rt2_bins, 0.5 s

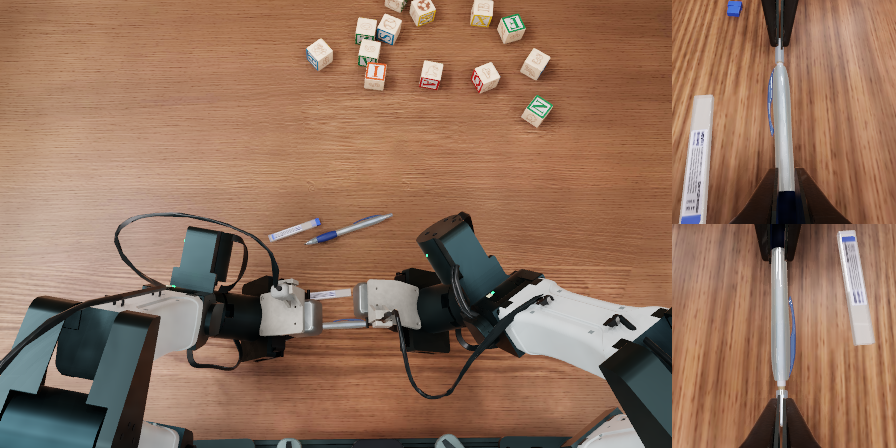R 184 -14 20, -1 62 -78, 100 2 0, 4. L 180 83 15, 0 -79 -61, -100 -1 2, 11. Camera 30 54 898, 32 -1 -95, -1 -100 0

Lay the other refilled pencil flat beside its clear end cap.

0 129 128 128 131 127 127 252 129 129 128 128 128 129 231
